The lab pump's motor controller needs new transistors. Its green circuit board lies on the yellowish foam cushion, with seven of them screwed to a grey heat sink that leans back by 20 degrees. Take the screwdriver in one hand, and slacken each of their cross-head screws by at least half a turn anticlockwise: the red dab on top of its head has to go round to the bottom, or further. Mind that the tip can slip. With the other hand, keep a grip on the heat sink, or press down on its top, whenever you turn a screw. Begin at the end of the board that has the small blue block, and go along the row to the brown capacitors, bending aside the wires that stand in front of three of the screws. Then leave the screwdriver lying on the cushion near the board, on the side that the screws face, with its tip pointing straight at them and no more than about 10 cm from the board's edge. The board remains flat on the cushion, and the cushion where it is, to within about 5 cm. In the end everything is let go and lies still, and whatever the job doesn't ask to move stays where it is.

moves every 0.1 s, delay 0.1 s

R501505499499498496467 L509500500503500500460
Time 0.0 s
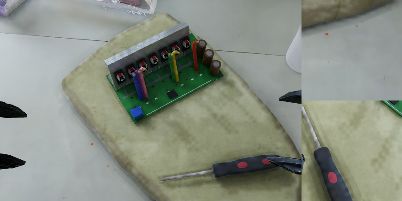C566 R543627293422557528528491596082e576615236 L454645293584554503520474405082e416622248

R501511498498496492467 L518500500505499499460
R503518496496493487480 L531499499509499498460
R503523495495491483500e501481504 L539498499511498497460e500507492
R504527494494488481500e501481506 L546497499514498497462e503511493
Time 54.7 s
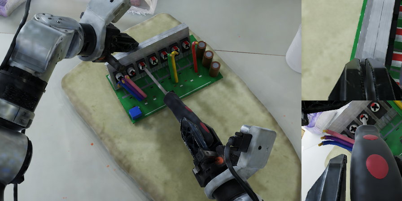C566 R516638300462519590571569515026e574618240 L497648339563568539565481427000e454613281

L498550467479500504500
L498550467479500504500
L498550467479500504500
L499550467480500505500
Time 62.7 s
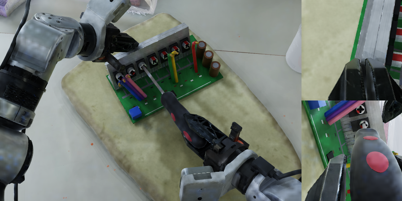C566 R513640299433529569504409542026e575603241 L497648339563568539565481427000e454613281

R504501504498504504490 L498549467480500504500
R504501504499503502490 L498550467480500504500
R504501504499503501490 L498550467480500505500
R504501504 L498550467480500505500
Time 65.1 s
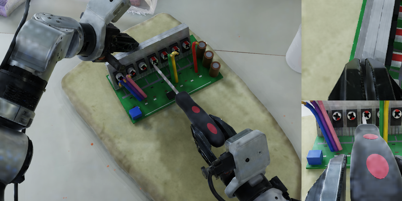C566 R520639301451513586587514547026e576610238 L497647339563567538565480427000e454613281

R502495504477515541490 L497549467480499505500
R501496504481513534490e499513498 L497549467479499504500
R499495502489508523490e499511497 L497549468480499504500
R497492502495505515490 L497550468479499504500
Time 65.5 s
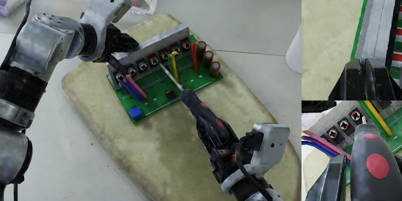C566 R523640302463519591576562519026e575613238 L497647339563568539565481427000e454613281

R496489501500501508490 L497549468479499504500
R496491500502500505490 L496550468479499504500
R497491500503499503490 L497549467480500504500
R497491500503499503490 L497549467480500505500
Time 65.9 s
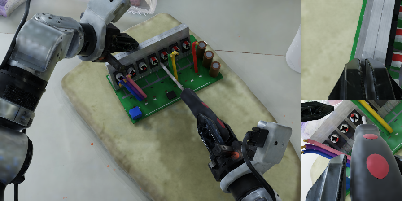C566 R523640303464520591572568513026e575615238 L497647339563568538565480427000e454613281

R497492500503499503490 L497549468480500505500
R498493499502500502490 L497549468480499505500
R498495499 L497549467480499504500
R498497499 L497549467480500504500
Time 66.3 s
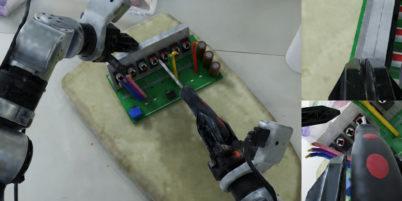C566 R522638303464517592570570515026e575615238 L497647339563568539565481427000e454613281

L497549468480500504500
L497550468479499504500
L497549468479499505500
L497549468480499505500
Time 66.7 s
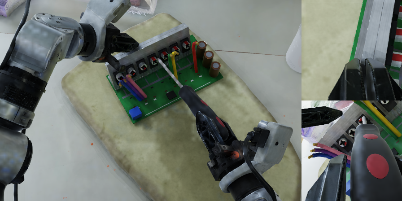C566 R522638303464517592570570515026e575615238 L497647339563567538565481427000e454613281

L497549467480500505500
L497549467480500505500
L497549468480500504500
L497549468480500504500
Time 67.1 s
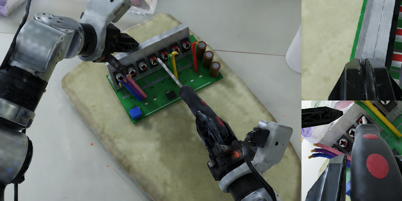C566 R522638303464517592570570515026e575615238 L497648339563568539566481427000e454613281

R501498500498498499490 L497549467480500504500
R503497499496496499490 L497549467480500504500
R502500498496497499490 L497549467480499505500
R499503498497499500490 L497549468479499505500
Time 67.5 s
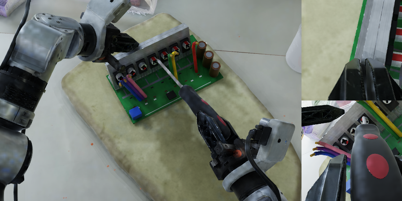C566 R522637303461519590571569516026e576612237 L497647339563567539565481427000e454613281

R498502499 L497549468479499504500
R499502500 L496550468479499504500
L497549468480500504500
L497549468480500504500
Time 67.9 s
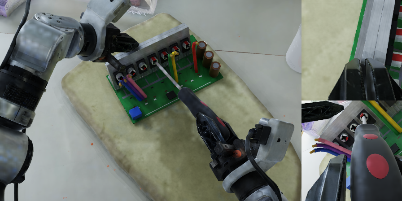C566 R522637302461520590570570515026e576611237 L497647339563568538566480427000e454613281

L497549467480500505500
L497549467480500505500
L497549467480500505500
L497549468480499504500
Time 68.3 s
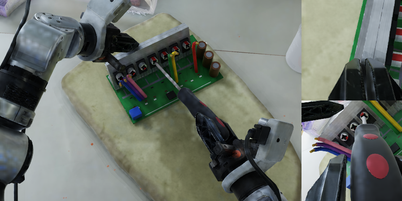C566 R522637302461520590570569515026e576611237 L497647339563568538565481427000e454613281

L497549468480499504500
L497549468480499504500
L497549468480499504500
L497549468480500504500
L497549468480500505500
R500501500501501501490 L497549468480499505500
R499501500 L497549467480499504500
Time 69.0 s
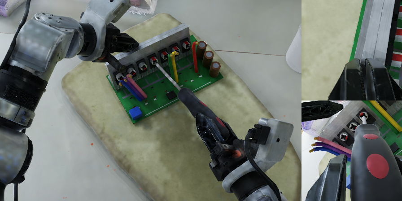C566 R522638302461520590570569515026e576612237 L497648339563568538565481427000e454613281

R499501501 L497549467480499504500
R500503501 L497549468480500504500
R500503501 L497549468479500504500
R499503501 L497550468479499504500
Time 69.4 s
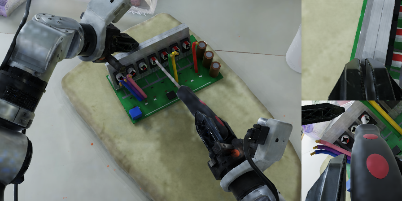C566 R522637303461519590570570516026e575613238 L497648339563568539565481427000e454614281

R499503501 L497549467480499505500
R499503501 L497549467480500505500
R499503502 L497549467480500504500
R499503502 L497549467479500504500
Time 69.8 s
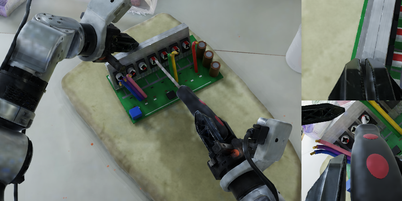C566 R521637303461518590570570516026e575613238 L497648339562568539566481427000e454613281

R499503502 L498548467479500504500
R499503501 L497549467479500504500
R499503501 L498549467479500504500
R499503501 L498549466480500504500
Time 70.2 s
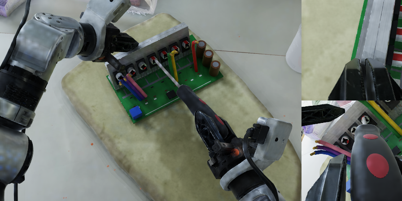C566 R522637303461518590570570516026e575613238 L496648339563568539566481427000e454613281

R499503501 L498549466480500504500
R499503501 L498548467480500504500
R499503500 L497549467479499504500
R499503500 L497549467479499504500
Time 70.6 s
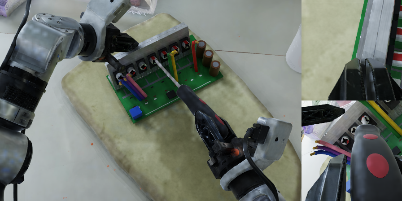C566 R522637303461518590570570516026e575613238 L496648339563568539566482427000e454614281

R501501498 L498549467479499504500
R503498495 L498549467479499504500
R503499495 L497549467479500504500
R501501496 L497549467479500504500
R500502498 L497549467480500504500
R500502499 L498549467480499505500
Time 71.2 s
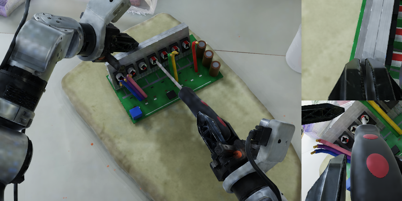C566 R522637302461519590571569516026e576612237 L497647339563567538565481427000e454613281

R499502499 L498549467480499505500
R499503500 L497549467479499504500
R499503500 L497549467479500504500
R500503501 L497549468479499504500
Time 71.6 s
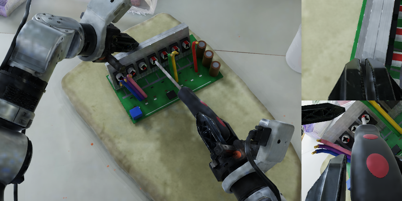C566 R522637302461519590570570516026e576612237 L497647339563568539566481427000e454613281

R499502501 L497550468479499504500
R499502502 L497549468480500504500
R499502502 L497549467480500505500
R499502502 L497549467480500505500
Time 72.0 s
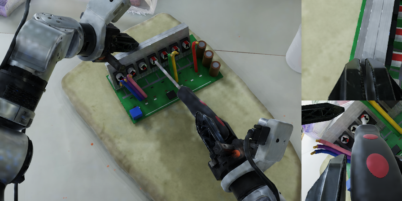C566 R522637303461519590570570516026e576613238 L497647339563568538565480427000e454613281

R499502501 L497549467480499505500
L497549467480499504500
L497549468480499504500
L497549468479500504500
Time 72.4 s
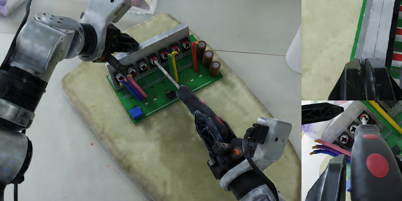C566 R522638303461519590570570515026e575613238 L497647339562568539566482427000e454613281

L497549468479500504500
L497549468480500504500
L497549467480499504500
L498549467480499504500
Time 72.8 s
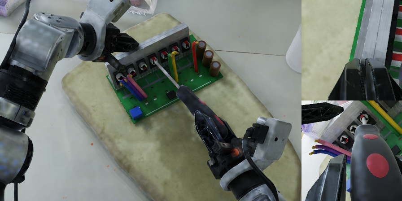C566 R521638303461519590570570515026e575613238 L497647339563568538565481427000e454613281

L497549468480499504500
L497549468480499504500
L497549468480500504500
R501500501 L497549468480500504500
R502500501500499500490 L497549468480500504500
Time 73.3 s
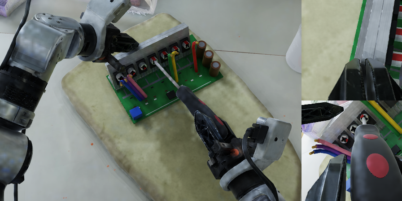C566 R521638303461519590570570515026e575613238 L497647339563568539565481427000e454613281

R501501502 L497549467480499505500
R500500503 L497549467480499505500
R499500503502499499490 L497549468480499505500
R499500503503499497490 L497549468479500504500
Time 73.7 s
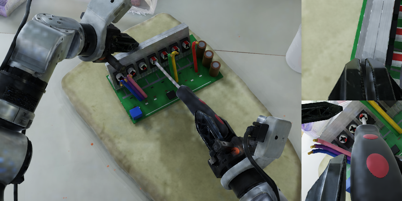C566 R522638304460519590570570516026e575613238 L497648339562568539566482427000e454614281

R499499502509495488490 L497549468479500504500
R498499501514491479490 L497549468480500504500
R498499500520488470490 L497549467480499504500
R498499500523486466490 L498549467480499504500
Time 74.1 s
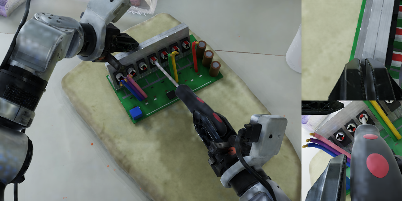C566 R521639304457517589578556527026e575612239 L497648339563568538565481427000e454613281

R498499500524485464490 L497549468480499504500
R499499500524485463490 L497549467479500504500
R499499500524486463490 L497549467479500504500
R499500499524486464490 L497549467479499504500
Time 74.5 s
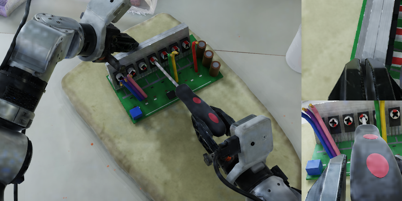C566 R520638304448515584585508551026e576609239 L497648339563568539565481427000e454614281

R499500499524486464490 L497549467480499504500
R499500500524486463490 L497549468480499505500
R500500500524486463490 L497549468479500504500
R500501500524485464490 L497549467479500504500
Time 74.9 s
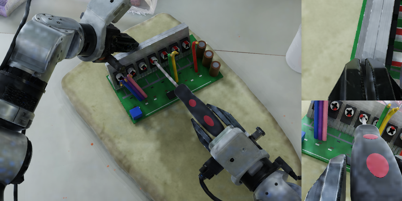C566 R519639303440517578567458561026e576606239 L497648339563568539566481427000e454614281

R500501500524485464490e500496498 L497549467480500504500
R500501500524486463490 L498549467480500505500
R500500501520489470490 L497549468480499505500
R501500501516491476490 L497549468479499505500
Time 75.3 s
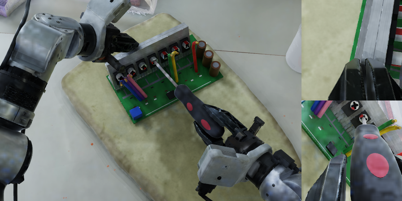C566 R519640303436524573530421553026e576604239 L497648339563567538565481427000e454613281

R501500501507496490490 L498549467479499504500
R501499501499501501490 L497549467480499504500
R501499501497503505490 L498549467480500504500
R501499501498502504490 L497549468480500504500
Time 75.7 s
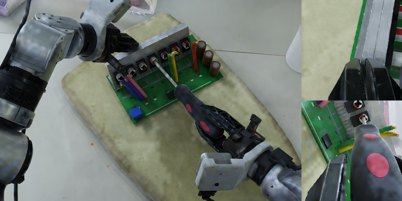C566 R519640303435527571516414548026e576603239 L497648339563568539566481427000e454613281

L497549468479499504500
L497549467480499505500
L497549467480499505500
L497549468480500505500
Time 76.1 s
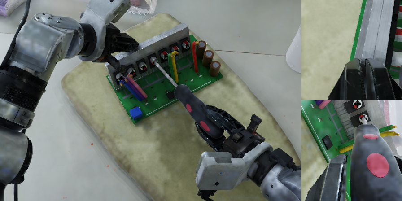C566 R519640303435527571518414548026e576603239 L497648339563568539566481427000e454613281

L497549468479500504500
L497549468479500504500
L497549467480499504500
L497549467480499504500
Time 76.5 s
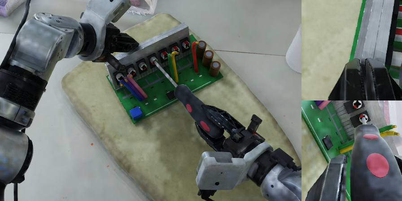C566 R519640303435526571519415549026e576603239 L497647339563568538565480427000e454613281

L498549467480499504500
L497549468479499504500
L497549468479499504500
R501499498 L497550468480500504500
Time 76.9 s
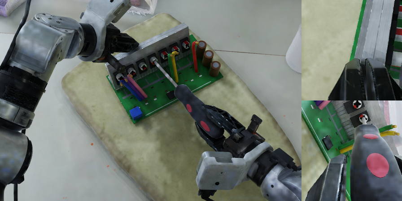C566 R519640303435526571519415549026e576603239 L497647339563568539566481427000e454613281

R501498495501500499490 L497549468480500505500
R501498496495503506490 L497549468480500505500
R500498498490505514490 L497550467480500505500
R500499500483509526490 L497549467480500504500
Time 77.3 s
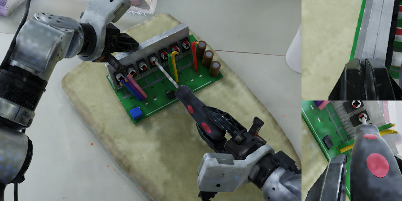C566 R520639302436525572524417550026e576603238 L497647339563568538565480427000e454613281

R500499500480512532490 L498549467480500504500
R500499501478514535490 L497549467480499504500
R500499500477514536490 L497549468480499505500
R500499500477514536490 L497549468480499504500
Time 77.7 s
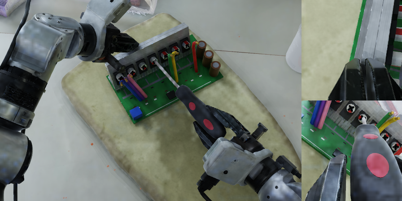C566 R520639302439518577559445560026e576606238 L497647339563568539565481427000e454613281

R500499499477514536490 L497550468479499504500
R500499499477513536490 L497549468479499504500
R500499499477513536490 L497549468479499504500
R500499499477513537490 L497549468480500505500
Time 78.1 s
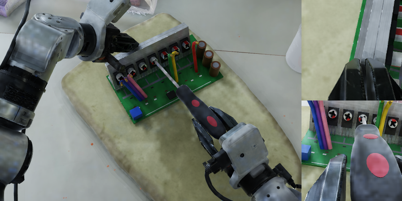C566 R520638303446514583583493555026e576609238 L497648339563568538565480427000e454613281

R499499499477514537490 L497549468480500505500
R499499499477514536490 L497549468480500505500
R499499499477513536490 L497549467480499504500
R499499499481511531490 L497549467480499504500
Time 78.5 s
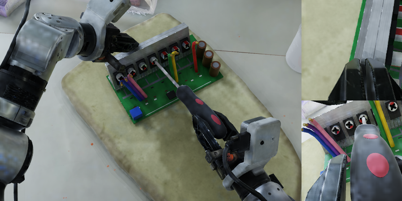C566 R521638303456515588583544534026e576613237 L497648339563568538565480427000e454613281

R500499499484509526490e499511495 L498549467480499504500
R499499499491505514490e499508495 L497549468480499504500
R499497499497502506490 L497549468480500504500
R498497499 L497549468480500504500
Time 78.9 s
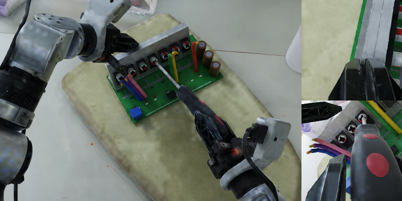C566 R522639304461519590570569516026e575616236 L497648339563568539565481427000e454614281

R498497499 L497549468479500504500
R498497499 L497549468479499505500
R498498499 L497549468480499505500
R498498499 L497549467480499505500
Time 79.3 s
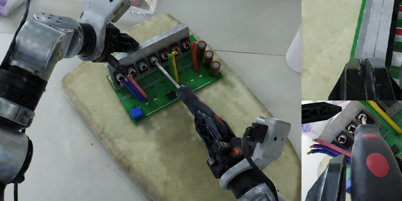C566 R522639304461519590570570515026e575616236 L497648339563568538565480427000e454613281

R498498499 L498549467480500505500
R498498499 L497549468480500504500
R498498499 L497549468480500504500
R499498500 L497549467480500504500
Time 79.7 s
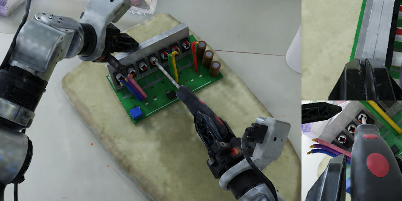C566 R521638304462519590570570515026e575616236 L497648339563568538565481427000e454613281

L497549468480499504500
L497549468480499504500
L497549468480499505500
L497549468480499505500
